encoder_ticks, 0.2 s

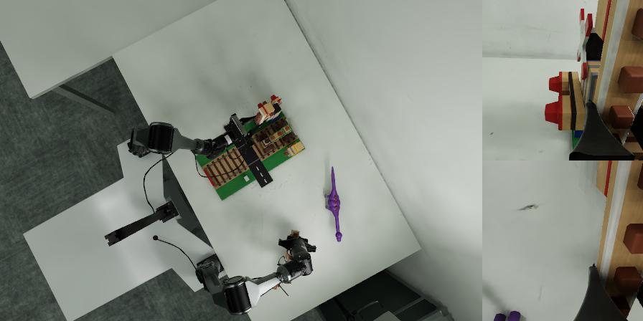R joints -13 107 -71 11 55 110, 364 -347 62, 12 14 -98, -78 63 0, 31. L joints -35 114 -47 -46 -60 20, 453 146 115, 98 7 -17, 6 -100 -1, 31. Camera 294 -5 1331, 2 4 -100, 88 -47 0
1898,3267,1236,2174,2668,3300,31,1650,3340,1509,1523,1364,2281,31

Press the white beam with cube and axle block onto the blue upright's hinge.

1898,3267,1236,2174,2668,3300,0,1655,3345,1492,1518,1385,2290,0
